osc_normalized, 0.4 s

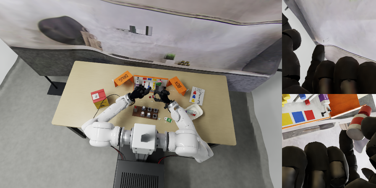R 417 -58 193, 0 88 -47, -96 -14 -25, 19, tips -36 -146 185, -18 -169 182, -25 -129 97, -21 -133 86, 2 -125 79. L 436 -13 258, 40 -85 -35, 34 -22 92, 28, tips -36 129 201, -15 162 195, -20 121 109, -9 124 99, 0 122 84. Camera -181 10 1372, 46 3 -89, 10 -100 1

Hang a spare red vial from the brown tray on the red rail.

[0.124, -0.068, 0.194, 0.614, 0.112, -0.095, 1.00, 0.000, 0.000, 0.000, 0.000, 0.000, 0.000, 0.000, 0.000, 0.000, 0.000, 0.000, 0.000, 0.000, 0.000, 0.000, -0.039, -0.007, 0.048, -0.108, 0.014, 0.022, 0.38, 0.000, 0.000, 0.000, 0.000, 0.000, 0.000, 0.000, 0.000, 0.000, 0.000, 0.000, 0.000, 0.000, 0.000, 0.000]
